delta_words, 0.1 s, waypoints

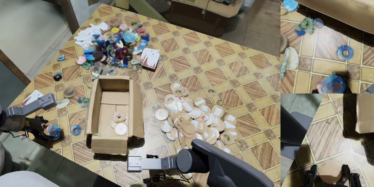R 25 745 82, -45 89 1, 3 0 100, 62. L -375 720 231, 23 96 15, 47 2 -88, 70. Camera 762, 0 88 48, 100 0 0

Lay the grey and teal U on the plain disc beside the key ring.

R right 1 tipaway 0 open 1 L right 5 down 9 near 1 tipnear 2 tipright 1
